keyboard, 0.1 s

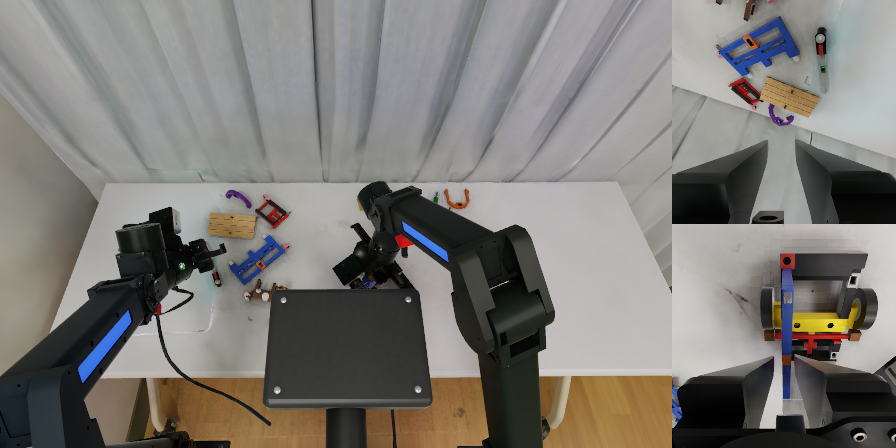R 76 758 337, -16 98 -8, 54 2 -84, 19. L -267 681 348, 10 75 66, -95 27 -17, 23. Camera 852, 0 85 52, 100 0 0

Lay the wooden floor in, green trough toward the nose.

R> d3 r10 w1 i1 e1 L> f18 w18 k2 e2 j2
